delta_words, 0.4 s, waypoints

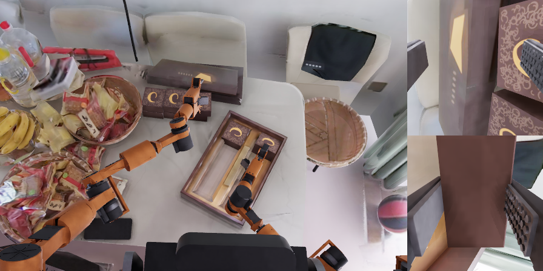R 252 1310 591, 43 42 80, 22 -91 36, 43. L 10 1223 812, 23 59 77, -1 79 -61, 72. Camera 1364, 2 89 45, 100 -2 0

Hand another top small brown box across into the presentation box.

R down 4 away 1 tipaway 0 open 30 L right 0 tipaway 0 open 1
